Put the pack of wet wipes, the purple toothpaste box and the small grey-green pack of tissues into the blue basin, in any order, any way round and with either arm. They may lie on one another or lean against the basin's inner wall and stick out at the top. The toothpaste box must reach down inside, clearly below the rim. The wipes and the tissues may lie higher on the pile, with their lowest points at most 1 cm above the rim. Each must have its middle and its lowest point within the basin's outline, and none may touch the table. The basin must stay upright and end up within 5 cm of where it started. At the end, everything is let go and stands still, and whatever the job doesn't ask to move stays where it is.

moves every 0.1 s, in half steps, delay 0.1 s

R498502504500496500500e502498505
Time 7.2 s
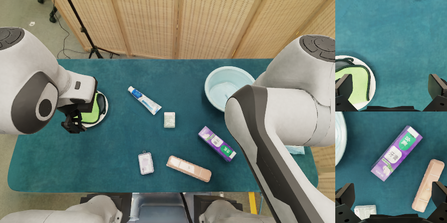C569 R554640300499600498496498400085e550554184 L430642305500600497498497400085e425554190

R489506513499488502500e505492518
R478514527497478501500e509482540
R466524543496466503500e513472564
R454532553496456503500e513470579
R445542558496450505500e511472592
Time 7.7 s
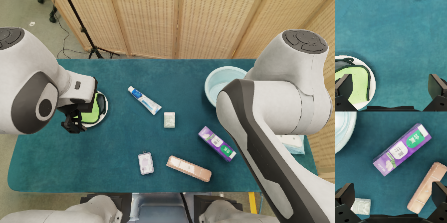C569 R546646309498600495526496404085e551550198 L430642305500600497498497400085e425554190

R435550562496444505500e505474605
R427562564495438506500e497480616
R419572561495436506500e490488622
R416580555495436506500e481498622
R410586548495436506500e473506620
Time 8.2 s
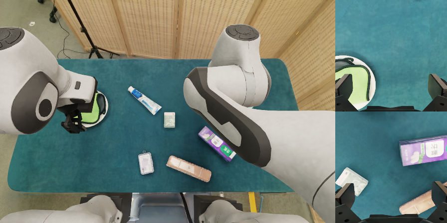C569 R525664323498599489576495435085e549548225 L430642305500600497498497400085e425554190

R412592540494436508500e465516614
R414596532495438506500e459524609
R419594521497444507500e457530594
R428588512497450505500e455532580
R437578505496456505500e457532566
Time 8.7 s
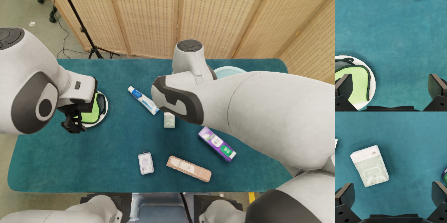C569 R506686328499599485598498479085e541552248 L430642305500600497498497400085e425554190

R452566503496464505500e463530553
R465550503498474504500e473524538
R482528500499486502500e484514519
R494508499e495504506
hold
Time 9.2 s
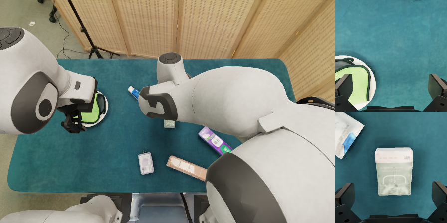C569 R498697328500599483600500499085e534558257 L430642305500600497498497400085e425554190

hold
hold
hold
R503520495500500500489
R503540493500502500489
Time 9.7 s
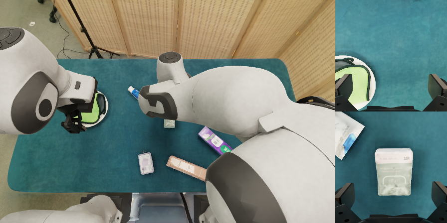C569 R498699328500598482600499499078e533559259 L430642305500600497498497400085e425554190

R503564490500502500492
R500570491
R497548492
R497526496
R498508499502500501460
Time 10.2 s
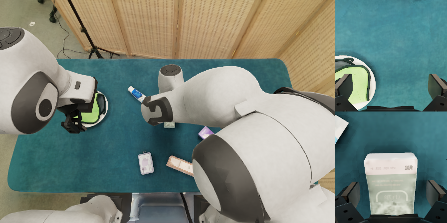C569 R499711326501598482600499499074e530563264 L430642305500600497498497400085e425554190

R498508499502500501460
R498508499500500500460
R497504501499500502460
R497500501499500502460
R498502499500500500460
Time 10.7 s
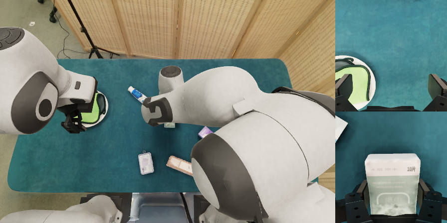C569 R499712326500598483600500499049e531562263 L430642305500600497498497400085e425554190

R498468499500500500460
R497434501500500500460
R513396504
R530390508
R549400517
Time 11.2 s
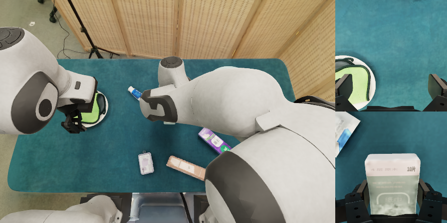C569 R500694327500599483600500499049e535557256 L430642305500600497498497400085e425554190

R556406523
R535446515
R510484503
R492514494
R496508498
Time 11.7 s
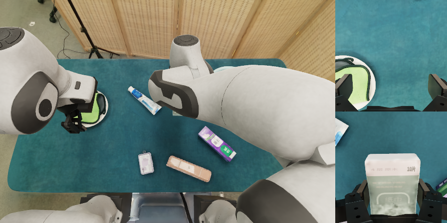C569 R507683329500598482600500499049e540552248 L430642305500600497498497400085e425554190

R504494502
R504492500
hold
R498504499
hold
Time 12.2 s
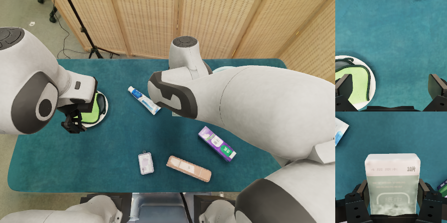C569 R507683329500598482600500499049e541552248 L430642305500600497498497400085e425554190

hold
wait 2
R527498513500496500490
R555498524500492500490
R553498523
R549500522500494500490
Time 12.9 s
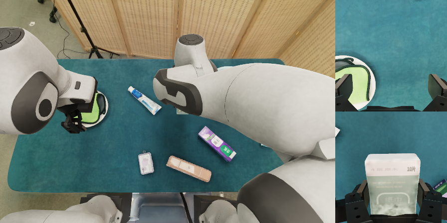C569 R516682333500599483600500502049e542552249 L430642305500600497498497400085e425554190

R547500523500492500490
R567500530500494500490
R551500523
R541498520500494500490
R543498521500492500490
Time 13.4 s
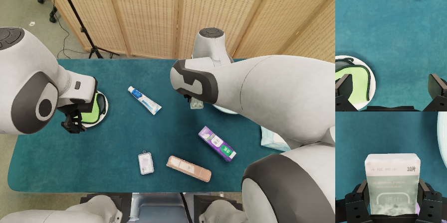C569 R529682339502599484600500508049e544554252 L430642305500600497498497400085e425554190

R570500529498492499490
R554502522
R541500522500494500490
R544498524500492500490
R570498529499494502490
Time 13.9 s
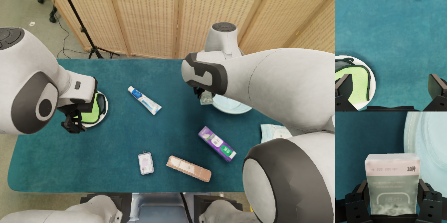C569 R544682346503599484599499514049e546555256 L430642305500600497498497400085e425554190

R552502521
R540500519499494502490
R542498523500492500490
R569498531500492500490
R552502521
